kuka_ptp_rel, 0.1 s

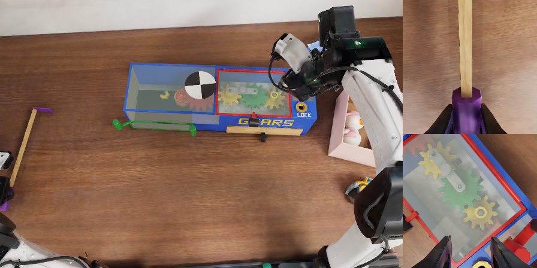R joints 2 104 95 -59 -18 -40, 423 -187 203, 34 32 -88, 71 -71 1, 33. L joints 52 114 75 -51 4 61, 229 526 39, 6 -4 -100, -15 -99 3, 20. Camera 28 23 885, 37 -1 -93, -5 -100 -1

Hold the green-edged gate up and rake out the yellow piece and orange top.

R: PTP_REL {A1 2.21, A2 -2.51, A3 -4.02, A4 3.58, A5 0.72, A6 2.89}
R: GRIP(33.4)
L: PTP_REL {A1 -0.19, A2 -3.26, A3 -4.27, A4 1.10, A5 0.34, A6 1.30}
L: GRIP(7.8)
